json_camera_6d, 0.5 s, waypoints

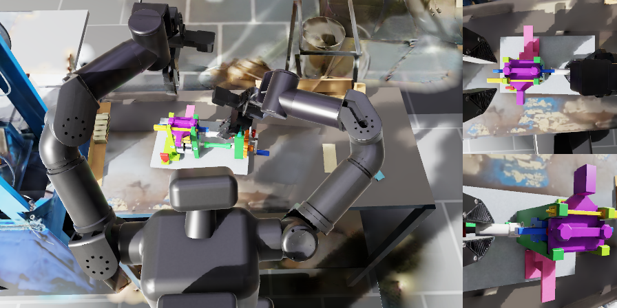R -34 -72 1373, -49 37 79, 10 -88 47, 17. L -169 -195 1172, 0 53 85, -9 84 -53, 33. Camera 1276, 0 -52 -85
{"right": {"position": [-0.034, -0.072, 1.373], "rotation": [-0.865, -0.306, -0.398, 0.097, -0.879, 0.467], "gripper": 0.017}, "left": {"position": [-0.169, -0.195, 1.172], "rotation": [0.996, 0.082, -0.046, -0.094, 0.844, -0.528], "gripper": 0.033}}

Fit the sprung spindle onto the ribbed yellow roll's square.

{"right": {"position": [-0.041, -0.073, 1.374], "rotation": [-0.866, -0.310, -0.393, 0.103, -0.878, 0.467], "gripper": 0.002}, "left": {"position": [-0.169, -0.194, 1.173], "rotation": [0.996, 0.078, -0.046, -0.091, 0.845, -0.527], "gripper": 0.034}}
